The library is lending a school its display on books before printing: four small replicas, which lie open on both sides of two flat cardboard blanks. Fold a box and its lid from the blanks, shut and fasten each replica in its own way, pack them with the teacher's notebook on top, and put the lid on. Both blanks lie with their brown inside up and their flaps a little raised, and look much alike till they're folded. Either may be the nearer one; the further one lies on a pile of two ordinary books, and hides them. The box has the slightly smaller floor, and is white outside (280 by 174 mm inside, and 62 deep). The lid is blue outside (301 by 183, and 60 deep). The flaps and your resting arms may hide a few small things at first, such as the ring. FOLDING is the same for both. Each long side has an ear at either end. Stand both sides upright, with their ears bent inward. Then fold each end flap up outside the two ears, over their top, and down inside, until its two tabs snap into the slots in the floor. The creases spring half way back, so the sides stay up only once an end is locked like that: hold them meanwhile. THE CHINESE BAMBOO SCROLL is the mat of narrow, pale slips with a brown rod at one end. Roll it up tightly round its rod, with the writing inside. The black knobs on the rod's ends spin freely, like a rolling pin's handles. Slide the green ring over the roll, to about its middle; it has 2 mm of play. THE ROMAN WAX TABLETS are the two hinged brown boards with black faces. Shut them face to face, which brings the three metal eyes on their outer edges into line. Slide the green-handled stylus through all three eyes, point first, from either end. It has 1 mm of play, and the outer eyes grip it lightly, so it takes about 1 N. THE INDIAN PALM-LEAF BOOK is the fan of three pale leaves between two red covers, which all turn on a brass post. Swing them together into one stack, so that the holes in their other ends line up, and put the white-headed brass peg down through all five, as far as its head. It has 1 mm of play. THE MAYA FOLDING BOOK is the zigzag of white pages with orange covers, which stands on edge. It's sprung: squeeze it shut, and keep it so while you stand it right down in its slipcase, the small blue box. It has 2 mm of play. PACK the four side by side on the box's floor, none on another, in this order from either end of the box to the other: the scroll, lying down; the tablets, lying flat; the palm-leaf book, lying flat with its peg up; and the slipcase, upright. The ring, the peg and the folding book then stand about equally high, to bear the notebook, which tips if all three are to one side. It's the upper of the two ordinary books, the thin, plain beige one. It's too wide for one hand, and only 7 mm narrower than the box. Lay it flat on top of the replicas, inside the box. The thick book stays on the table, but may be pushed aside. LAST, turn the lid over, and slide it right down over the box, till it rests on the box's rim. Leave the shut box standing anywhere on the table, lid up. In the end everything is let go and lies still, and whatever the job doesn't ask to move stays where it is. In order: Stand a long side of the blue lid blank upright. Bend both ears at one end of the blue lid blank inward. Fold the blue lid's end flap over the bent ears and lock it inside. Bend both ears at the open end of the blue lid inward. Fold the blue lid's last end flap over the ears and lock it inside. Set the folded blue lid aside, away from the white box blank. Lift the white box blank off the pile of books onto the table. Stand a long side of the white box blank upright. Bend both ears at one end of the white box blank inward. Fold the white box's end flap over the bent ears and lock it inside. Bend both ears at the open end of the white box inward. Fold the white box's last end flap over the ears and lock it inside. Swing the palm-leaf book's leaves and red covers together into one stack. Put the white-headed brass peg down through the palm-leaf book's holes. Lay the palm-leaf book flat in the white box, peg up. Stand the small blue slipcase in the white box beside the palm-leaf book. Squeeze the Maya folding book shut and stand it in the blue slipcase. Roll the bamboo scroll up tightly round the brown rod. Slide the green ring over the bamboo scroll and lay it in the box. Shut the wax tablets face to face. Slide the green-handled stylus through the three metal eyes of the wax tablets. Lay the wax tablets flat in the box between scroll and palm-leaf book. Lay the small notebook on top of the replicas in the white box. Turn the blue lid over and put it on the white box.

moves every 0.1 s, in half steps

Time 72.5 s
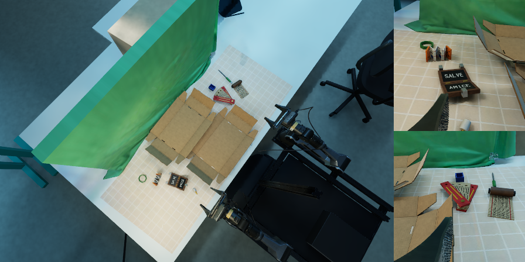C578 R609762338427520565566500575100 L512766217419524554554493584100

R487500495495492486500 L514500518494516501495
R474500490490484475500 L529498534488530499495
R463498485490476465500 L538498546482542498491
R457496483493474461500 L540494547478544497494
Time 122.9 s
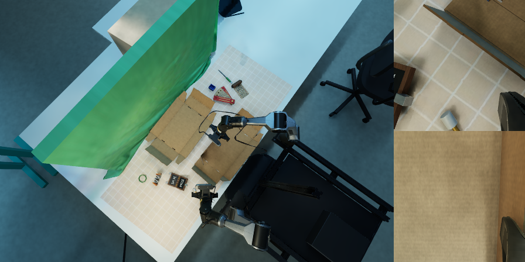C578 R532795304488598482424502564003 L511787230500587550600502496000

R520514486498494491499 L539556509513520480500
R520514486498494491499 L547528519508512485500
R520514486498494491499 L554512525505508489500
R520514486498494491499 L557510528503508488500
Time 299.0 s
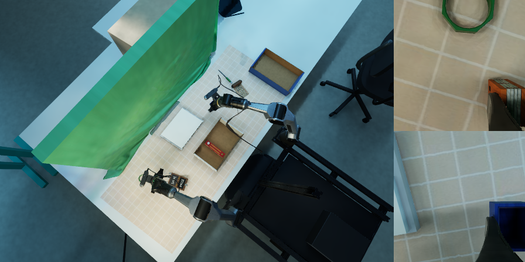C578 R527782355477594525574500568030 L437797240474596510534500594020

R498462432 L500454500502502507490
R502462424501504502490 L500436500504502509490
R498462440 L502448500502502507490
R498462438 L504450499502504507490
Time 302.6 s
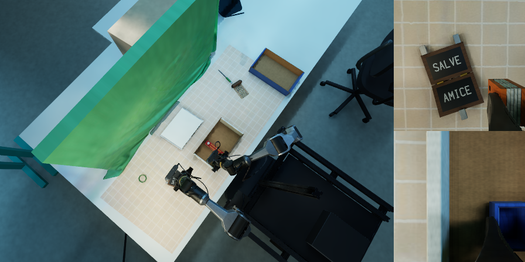C578 R529799271473593526560495580030 L478769245478596518561499579020

R489508495499500506490
R489504495
R490508498
R491508496
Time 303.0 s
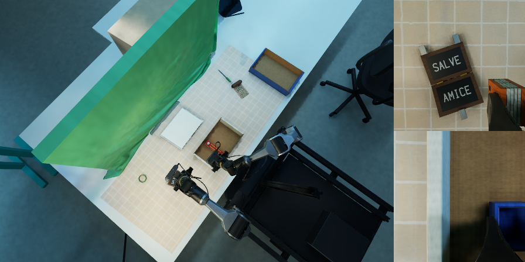C578 R529799271472592527560495580030 L478769245478596518561499579020

R491508496
R491508496495500503514
R491508496495500503510
R491508494497500503508
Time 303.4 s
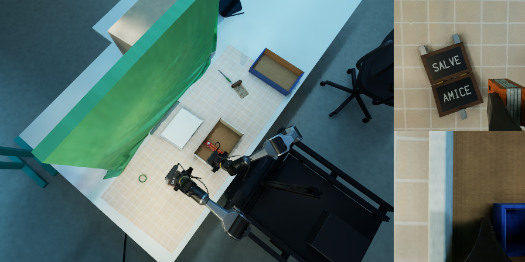C578 R528802270471592526559496581039 L478769245478596518561499579020

R497494497
R496482501
R496482501
R496484501
R496484499
R496468499
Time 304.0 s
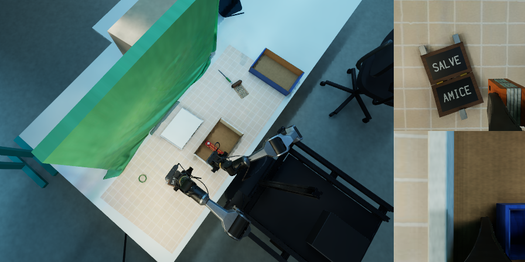C578 R528802270471592526559496580039 L478769245478596518561499579020

R496454499
R498450500
R500466500
R504474499
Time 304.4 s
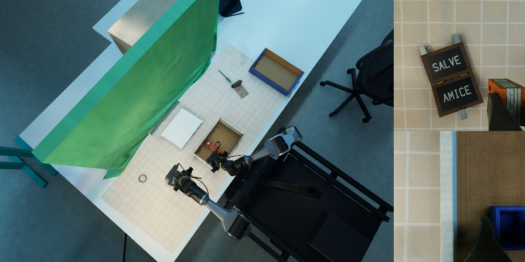C578 R527795270469592526560497580039 L478769245478596518561499579020

R504480499
R504478499
R502478499
R503478497
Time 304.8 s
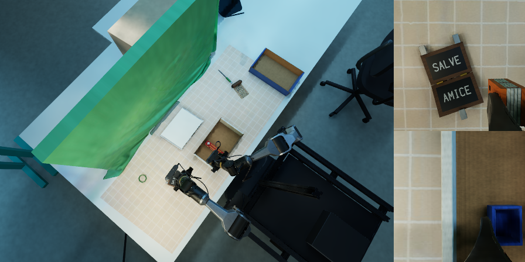C578 R527792270470592526560497580039 L478769245478596518561499579020

R503478497
R502480499
R502486499
R502492499
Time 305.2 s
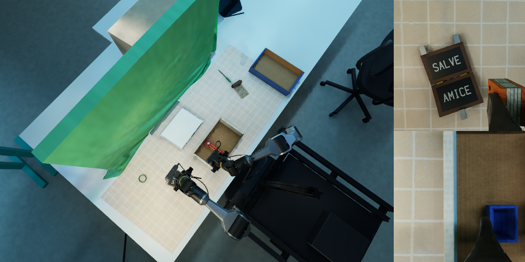C578 R527790270470592526560497580039 L478769245478596518561499579020

R505496497
R503496497
R502496499
hold
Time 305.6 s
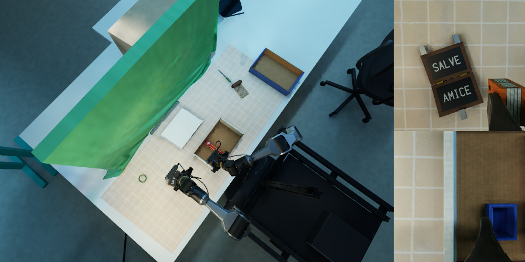C578 R527790270470592526560497580039 L478769245478596518561499579020

hold
hold
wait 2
R505474514497502503500
R510448527496504507500
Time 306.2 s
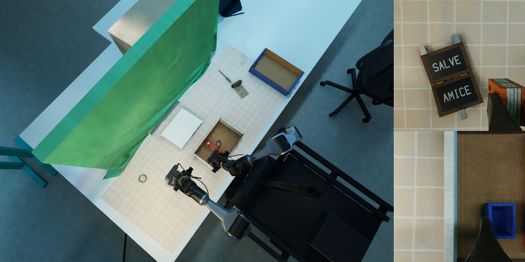C578 R528787270469592525560498580039 L478769245478596518561499579020

R513434538496506509500
R519452560497506503500
R525474578499504496500
R528492587502502490500
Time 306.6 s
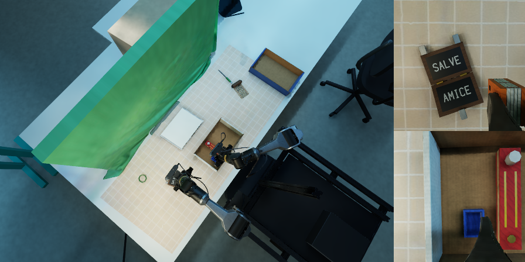C578 R531777279468592524562501578039 L478769245478596518561499579020

R530502589501500486500
R530504588501500488500
R530508588501500488500
R530508588501500488506 L524500510
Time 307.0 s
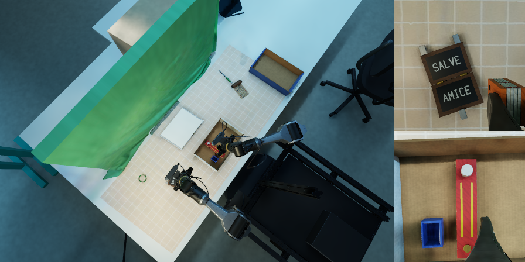C578 R536777294475593525562496578040 L478769246478596518562499579020

R529508585498500489506 L548502522
R529508585498502491500 L566504526
R529508585498502493509 L570508525501498502490
R529508585498504493509 L567508522
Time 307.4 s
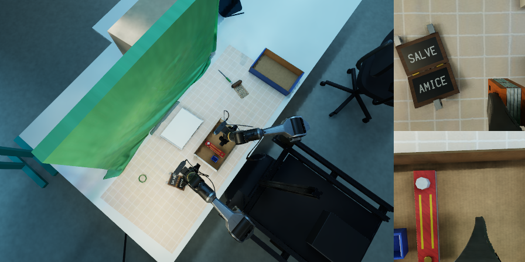C578 R541776308480595525563493577050 L489769251479596519563498578020

R527508585498504493505 L564508524
R527508585495504495509 L564508526503498503490
R529508585495504495509 L566508526505500503490
R529508585495506495505 L566508526505500503490
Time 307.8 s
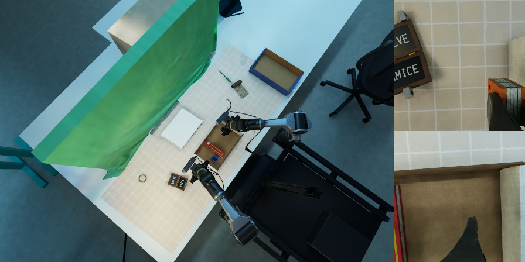C578 R546776322484596523565493575060 L501770256479595521563497577020

R529508585497506497509 L566508526505502503490
R529508585497506497509 L564508526505502503490
R529508585496506499505 L564508526505502503490
R527508585496508499509 L564508526507502504490
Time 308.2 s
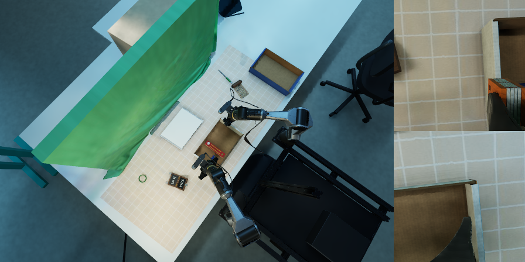C578 R550776335487597521568493573071 L512770261478595524565495576020

R529508585496508501509 L564510526508502502490
R529508585498508501505 L564512526506504501490
R529508585498506501509 L558526522
R527508585498506501509 L555538519498500500490
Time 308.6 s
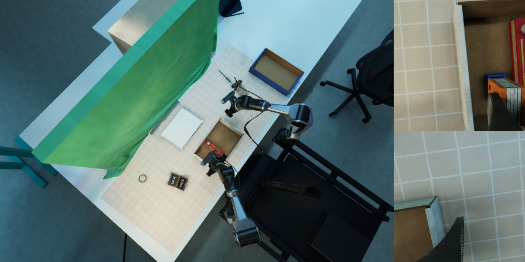C578 R555776349488597520572494570083 L523772266479594528567493574020

R527508585498506501505 L550550516494498499490
R525508586499506504509 L536566511488492499490
R522508590499506506509 L524580504484488500490
R522510590499506506505 L515586499482486500490
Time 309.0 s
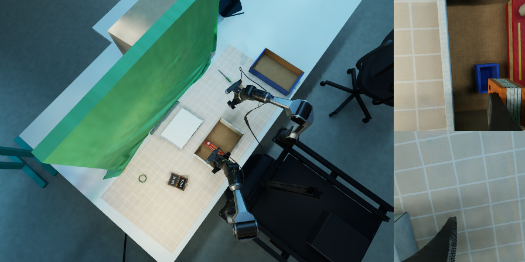C578 R561776363487597520574496567093 L530781268479595522564496577020

R522512590499506504500 L507562498485490501490
R522512590501506504500 L501536496491494502490
R522514590501504504500 L497518495
R522520590501504504500 L497512495
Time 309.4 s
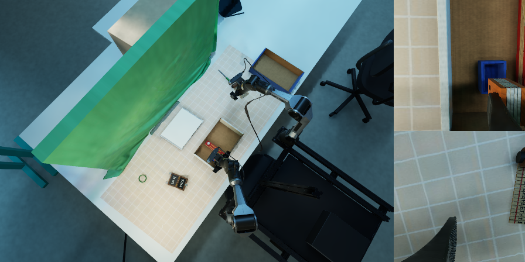C578 R565776377486597520576497565093 L531785268479596517561499579020

R522526590 L497512495
R521530583501504504500 L497512495
R514524561 L497510495
R509528549500504502500 L499508498
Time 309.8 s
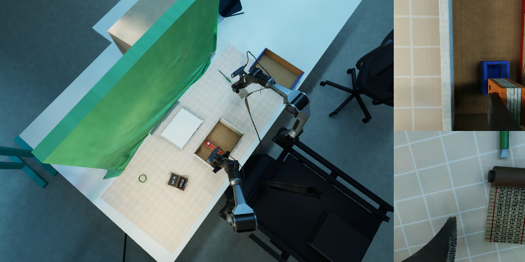C578 R569779388486597520577498564093 L530786267478596516561500579020

R506530543500506500500 L499504498
R507532541498508500500
R508532537498508500500
R507528532498506500500
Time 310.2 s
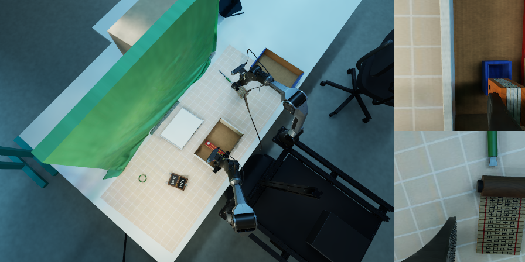C578 R570783393487597520579498561093 L530787267478596516561501579020

R504524528
R503522523500504500500
R505522522500506500500
R505522522498506500500
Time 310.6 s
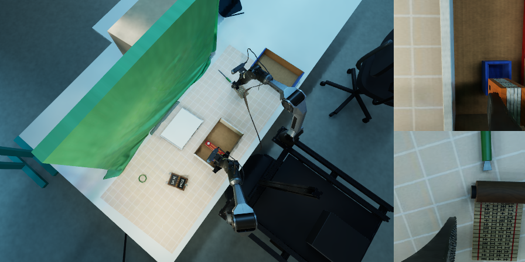C578 R571784395488597519580498560093 L530787267478596516561501579020

R505522524500506500500
R504518517
R504514511
R500512510
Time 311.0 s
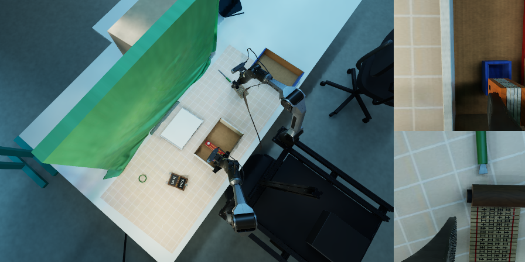C578 R571785397488597519580498559093 L530787267478596516561501579020

R500512510
R500512508
R500512508
R500510508
R501508506
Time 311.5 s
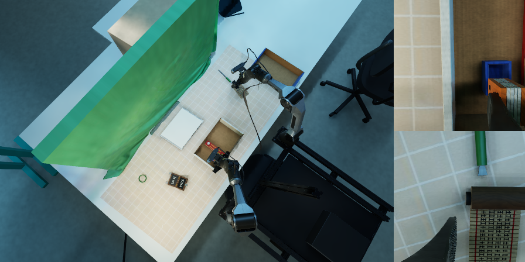C578 R571787397488597519581498559093 L530787267478596516561501579020

R501502504
hold
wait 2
L499504506
L496506509
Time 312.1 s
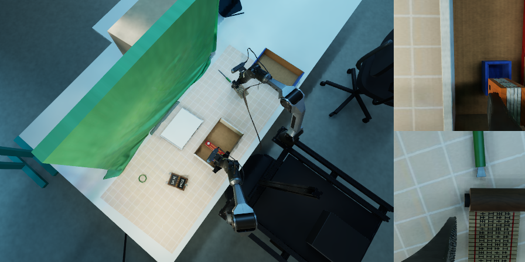C578 R571787398488597519581498559093 L530787267478596516561501579020

L495508511500498498490
L494508515
L493508519
L495506519
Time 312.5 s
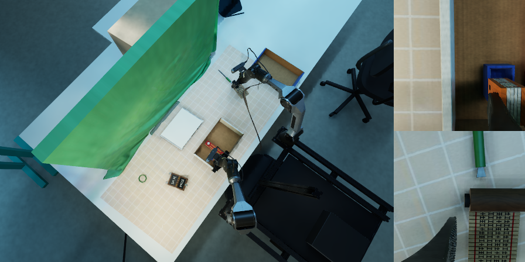C578 R571787398488597519581498559093 L529789268478596515560501580020

L498502516
L501498513
L502496511
L502496511
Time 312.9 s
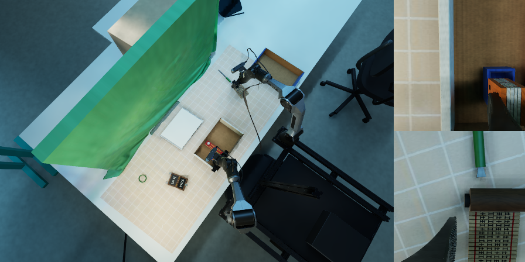C578 R571787398488597519581498559093 L529789269478596515560501580020

L502496511
L500496508
L501498504
hold
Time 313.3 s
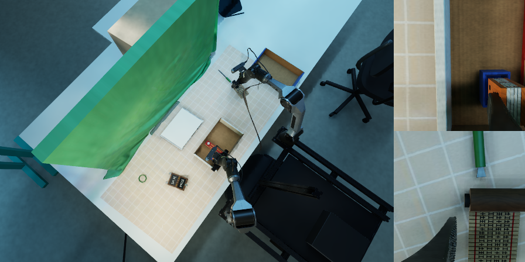C578 R571787398488597519581498559093 L529789270478596516560501580020

hold
hold
L502502500502498500490
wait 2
L502502499
L502502499
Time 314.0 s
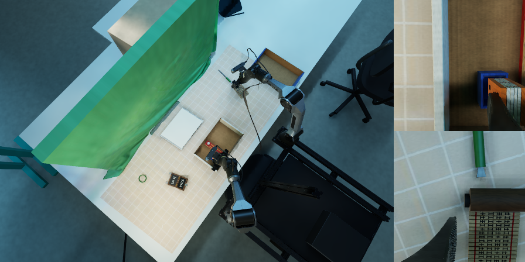C578 R571787398488597519581498559093 L529789270478596517560499580020

L502502499
hold
hold
hold
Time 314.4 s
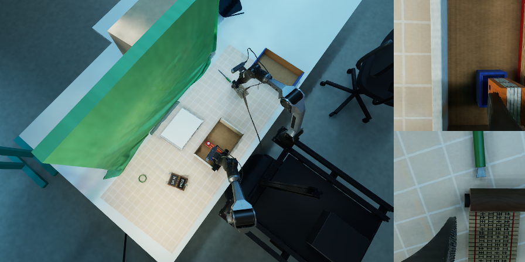C578 R571787398488597519581498559093 L529789270478596517560499580020

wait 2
L499502498
L499502498498500501490
L499502498
L499502498
hold
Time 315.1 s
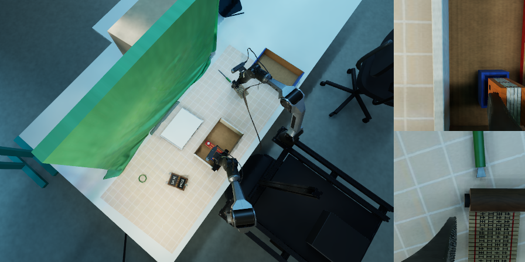C578 R571787398488597519581498559093 L529789270478596516560500580020

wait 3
L499504498
L499508498
L499512498
L499514498
L500512502
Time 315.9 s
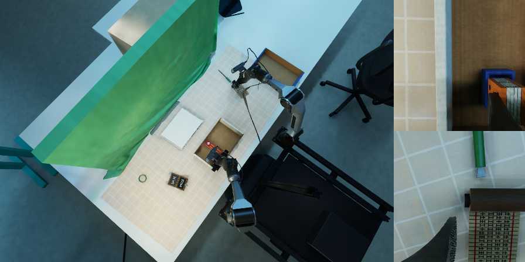C578 R571787398488597519581498559093 L529791269477596515560501580020

L499512504
L500510502
L500506502
hold
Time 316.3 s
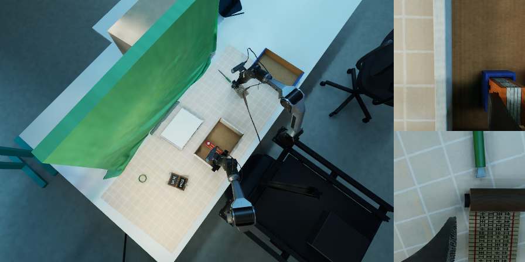C578 R571787398488597519581498559093 L529792269477596515560501580020

hold
hold
hold
hold
hold
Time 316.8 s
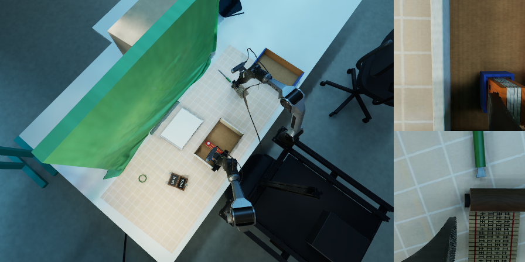C578 R571787398488597519581498559093 L529792270478596516560501580020

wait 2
L498506500
L498512500
L500514500
L500514500
L500514500
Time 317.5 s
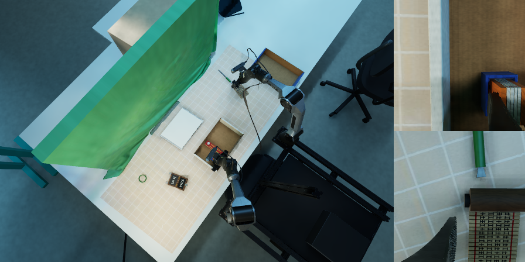C578 R571787398488597519581498559093 L529795270478596516560501580020

L500514500
L500508502
hold
hold
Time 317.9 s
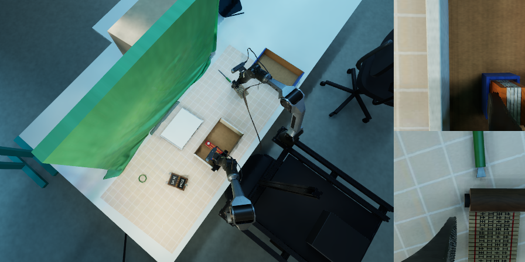C578 R571787398488597519581498559093 L529796270477596516560500580020

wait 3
L500502498498498500517
L500502498498498500517
L500502498498498500514
hold
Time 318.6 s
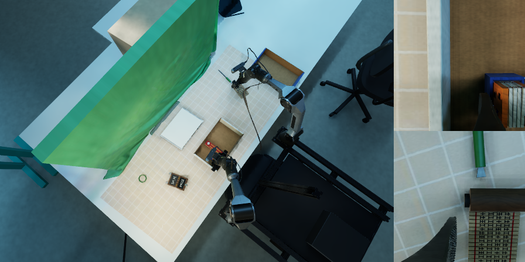C578 R571787398488597519581498559093 L529797270478596515559501580035

L500496500
L500496500
L500496502
L500496502
L500496502
L500476502
L500456502
L500440502
